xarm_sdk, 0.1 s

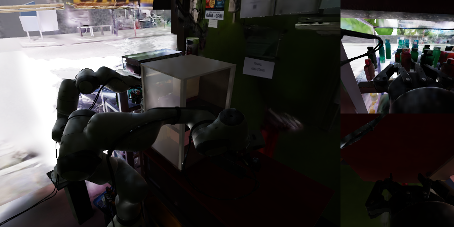R 348 -657 96, 50 0 -87, 2 100 1, 87. L 562 297 61, 18 98 0, 98 -18 0, 37. Camera -330 -889 677, 64 61 -46, 69 -72 0
right.set_servo_cartesian([348.2, -657.0, 95.7, 179.5, 30.0, 178.8])
right.set_gripper_position(847)
left.set_servo_cartesian([561.7, 297.3, 61.2, -14.7, -89.7, -85.5])
left.set_gripper_position(359)

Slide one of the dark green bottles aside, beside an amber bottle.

left.set_servo_cartesian([532.3, 302.4, 61.7, 5.3, -89.8, -97.7])
left.set_gripper_position(0)
